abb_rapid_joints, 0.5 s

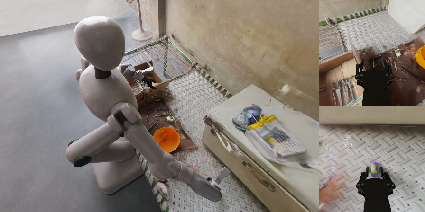R joints 25 51 -27 -17 23 7 48, 362 -647 28, 47 7 -88, 15 -99 0, 42. L joints 18 44 7 -121 -36 40 -4, 410 201 220, 69 -37 -62, -47 -88 0, 68. Camera -70 -630 1181, 32 51 -80, 85 -53 1
T_ROB_R: MoveAbsJ [24.6,50.9,-26.5,-17.3,23.2,6.7,47.9], vmax, fine, tool0;
T_ROB_R: g_MoveTo 41.6;
T_ROB_L: MoveAbsJ [18.0,44.4,7.2,-121.0,-36.1,39.9,-4.1], vmax, fine, tool0;
T_ROB_L: g_MoveTo 68.1;

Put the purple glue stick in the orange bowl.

T_ROB_R: MoveAbsJ [24.6,50.9,-26.6,-17.3,23.2,6.7,47.9], vmax, fine, tool0;
T_ROB_R: g_MoveTo 8.5;
T_ROB_L: g_MoveTo 69.3;
